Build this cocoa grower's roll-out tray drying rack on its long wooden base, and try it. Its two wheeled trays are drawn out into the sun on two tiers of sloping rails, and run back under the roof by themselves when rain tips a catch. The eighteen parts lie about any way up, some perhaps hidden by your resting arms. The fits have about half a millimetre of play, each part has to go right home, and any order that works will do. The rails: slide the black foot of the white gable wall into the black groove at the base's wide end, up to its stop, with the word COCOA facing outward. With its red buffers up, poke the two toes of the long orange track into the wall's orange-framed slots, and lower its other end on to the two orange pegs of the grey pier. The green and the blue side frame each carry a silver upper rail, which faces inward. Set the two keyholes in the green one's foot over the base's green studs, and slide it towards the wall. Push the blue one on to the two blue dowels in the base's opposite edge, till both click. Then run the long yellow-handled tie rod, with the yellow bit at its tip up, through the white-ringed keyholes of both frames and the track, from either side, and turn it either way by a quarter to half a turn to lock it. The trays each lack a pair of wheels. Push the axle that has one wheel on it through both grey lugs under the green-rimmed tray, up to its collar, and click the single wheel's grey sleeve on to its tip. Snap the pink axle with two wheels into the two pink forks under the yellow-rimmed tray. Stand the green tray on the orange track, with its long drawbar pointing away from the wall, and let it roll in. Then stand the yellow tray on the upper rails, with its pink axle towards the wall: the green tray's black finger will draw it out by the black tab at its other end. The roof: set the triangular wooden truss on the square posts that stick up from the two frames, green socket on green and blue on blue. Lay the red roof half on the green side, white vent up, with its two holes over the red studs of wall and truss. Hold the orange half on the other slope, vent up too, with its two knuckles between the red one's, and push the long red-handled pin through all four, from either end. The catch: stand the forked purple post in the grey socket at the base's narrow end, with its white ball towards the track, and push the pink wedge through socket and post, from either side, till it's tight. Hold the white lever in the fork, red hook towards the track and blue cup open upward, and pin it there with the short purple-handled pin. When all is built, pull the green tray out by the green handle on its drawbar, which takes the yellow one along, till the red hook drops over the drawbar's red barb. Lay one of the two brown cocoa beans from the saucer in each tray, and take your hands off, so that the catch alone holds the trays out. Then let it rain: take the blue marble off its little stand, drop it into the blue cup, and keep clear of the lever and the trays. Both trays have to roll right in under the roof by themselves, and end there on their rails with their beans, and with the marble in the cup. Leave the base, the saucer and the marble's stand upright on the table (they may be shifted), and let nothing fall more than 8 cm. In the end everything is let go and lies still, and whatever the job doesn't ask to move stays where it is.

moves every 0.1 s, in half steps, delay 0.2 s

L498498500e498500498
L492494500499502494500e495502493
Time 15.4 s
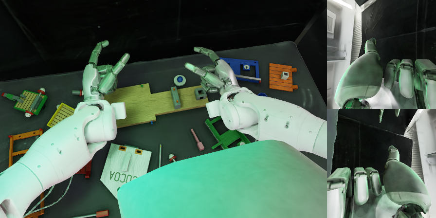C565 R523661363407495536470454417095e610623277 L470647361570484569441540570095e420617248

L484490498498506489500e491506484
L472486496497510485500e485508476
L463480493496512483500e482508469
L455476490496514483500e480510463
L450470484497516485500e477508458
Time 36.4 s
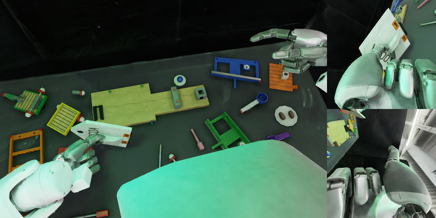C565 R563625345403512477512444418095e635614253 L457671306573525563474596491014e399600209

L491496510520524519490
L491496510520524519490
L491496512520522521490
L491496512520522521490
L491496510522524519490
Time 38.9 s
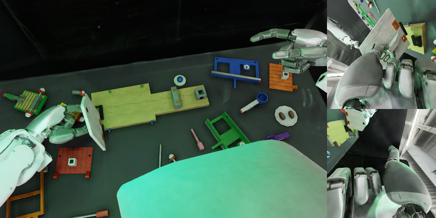C565 R563625345403512477512444418095e635614253 L446672320573566516470510595014e401604219

L497510505508510508490
L499506504507506506490
L499506504
L499506504
L499506504
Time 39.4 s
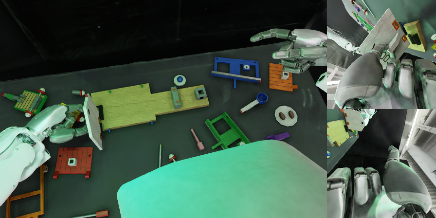C565 R563625345403512477512444418095e635614253 L446674321570570516476502597014e402605221

L499506504502502500490
L501506504
L501508504
L500508502
L500506502
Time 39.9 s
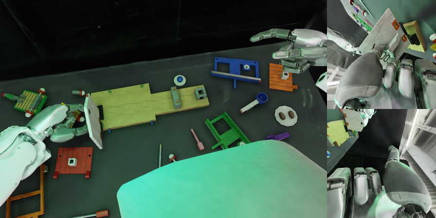C565 R563625345403512477512444418095e635614253 L445675322570570516477501597014e403607223

L499506504
L499506504
L499506504502502502490
L501506504
L502504502
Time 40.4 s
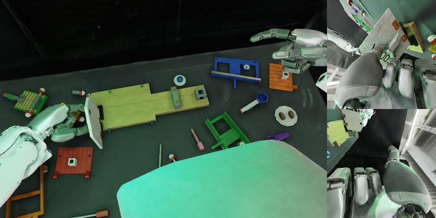C565 R563625345403512477512444418095e635614253 L445677323570570515477501597014e403608224

hold
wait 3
L498504502500498498490
L495508503
L497508505
L501506506
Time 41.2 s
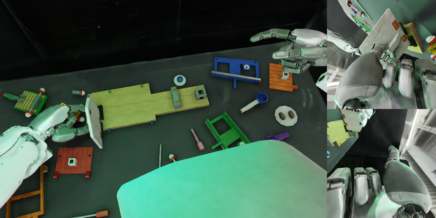C565 R563625345403512477512444418095e635614253 L445678323569570516477500597014e404608224

L501506506
L499504504
L499504504
L499504506
L499504504
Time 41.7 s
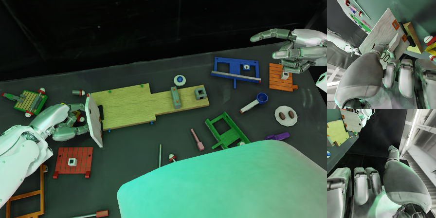C565 R563625345403512477512444418095e635614253 L444680324570570516477500597014e405610226

L499502504
L499502506
L499502506
L499502504
L499502504
